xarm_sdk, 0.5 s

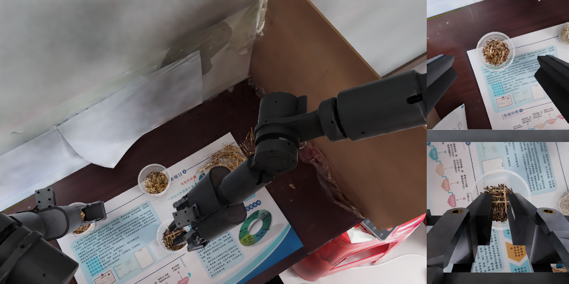R 422 99 74, 9 46 -88, 98 -20 -1, 15. L 534 258 142, 25 -7 -97, -28 -96 0, 76. Camera 266 117 972, 29 -18 -94, -51 -86 0
right.set_servo_cartesian([422.3, 99.4, 74.4, -179.5, -28.1, 78.1])
right.set_gripper_position(164)
left.set_servo_cartesian([533.8, 257.9, 142.1, -179.7, -15.0, -16.4])
left.set_gripper_position(832)

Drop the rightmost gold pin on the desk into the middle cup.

right.set_servo_cartesian([423.8, 97.4, 106.8, -179.6, -28.1, 78.3])
right.set_gripper_position(184)
left.set_servo_cartesian([533.9, 257.8, 142.1, -179.7, -15.0, -16.4])
left.set_gripper_position(850)
